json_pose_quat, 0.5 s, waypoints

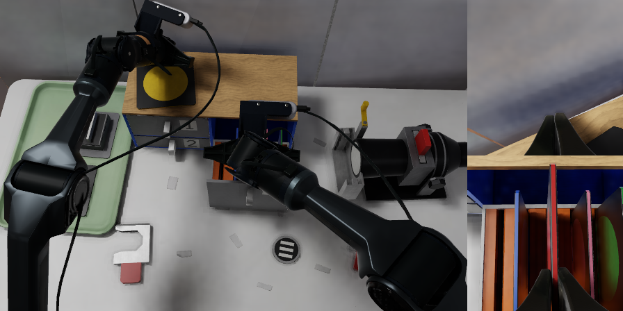R 380 -26 175, 49 -1 -87, -1 -100 0, 4. L 622 146 178, 66 -29 -69, -40 -92 1, 0. Camera -17 -7 956, 44 1 -90, 3 -100 0
{"right": {"position": [0.380, -0.026, 0.175], "rotation": [0.002, 0.967, -0.006, 0.253], "gripper": 0.004}, "left": {"position": [0.622, 0.146, 0.178], "rotation": [0.084, 0.901, -0.186, 0.382], "gripper": 0.000}}

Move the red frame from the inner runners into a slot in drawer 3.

{"right": {"position": [0.381, -0.027, 0.157], "rotation": [0.004, 0.967, -0.007, 0.255], "gripper": 0.000}, "left": {"position": [0.621, 0.146, 0.178]}}
